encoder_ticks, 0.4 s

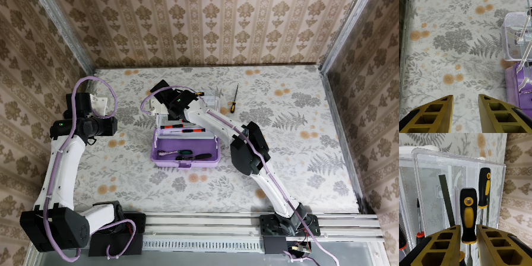R joints 48 136 128 -48 23 -51, 426 103 144, 62 14 -77, 77 1 63, 16. L joints 3 67 63 -51 4 7, 300 328 209, 57 0 -82, -2 -100 -1, 25. Camera -150 -38 954, 48 5 -87, 2 -100 -5
2594,3591,3507,1497,2309,1468,16,2087,2807,2761,1466,2092,2127,25

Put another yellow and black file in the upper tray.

2596,3585,3517,1491,2309,1478,32,2087,2807,2761,1466,2092,2127,26
